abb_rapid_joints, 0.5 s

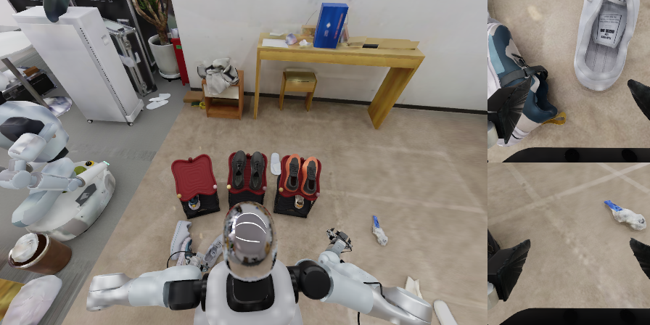R joints -119 23 37 114 77 29 53, 295 -596 329, 62 -63 -47, -71 -70 0, 93. L joints 48 -19 53 -112 -56 6 -39, 250 278 152, 51 -7 -86, -43 -88 -19, 93. Camera -128 24 1557, 64 -4 -77, -7 -100 0
T_ROB_R: MoveAbsJ [-118.8,23.4,36.5,114.2,76.9,28.7,53.1], vmax, fine, tool0;
T_ROB_R: g_MoveTo 93.3;
T_ROB_L: MoveAbsJ [48.2,-19.2,53.3,-112.4,-56.4,6.3,-38.8], vmax, fine, tool0;
T_ROB_L: g_MoveTo 92.6;

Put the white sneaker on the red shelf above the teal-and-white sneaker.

T_ROB_R: g_MoveTo 93.6;
T_ROB_L: MoveAbsJ [44.6,-26.9,52.6,-103.1,-55.0,9.5,-33.5], vmax, fine, tool0;
T_ROB_L: g_MoveTo 43.7;
